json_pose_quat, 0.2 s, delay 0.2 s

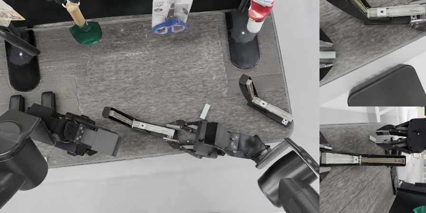R 395 -58 18, 32 85 -42, 94 -35 0, 29. L 398 133 36, -11 -24 -96, -90 43 0, 26. Camera 291 -15 942, 19 -2 -98, -13 -99 0
{"right": {"position": [0.395, -0.058, 0.018], "rotation": [0.306, -0.692, -0.482, -0.442], "gripper": 0.029}, "left": {"position": [0.398, 0.133, 0.036], "rotation": [0.114, 0.528, -0.839, 0.073], "gripper": 0.026}}

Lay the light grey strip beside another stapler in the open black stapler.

{"right": {"rotation": [0.306, -0.693, -0.481, -0.442], "gripper": 0.000}, "left": {"position": [0.397, 0.132, 0.025], "rotation": [0.114, 0.528, -0.838, 0.072]}}
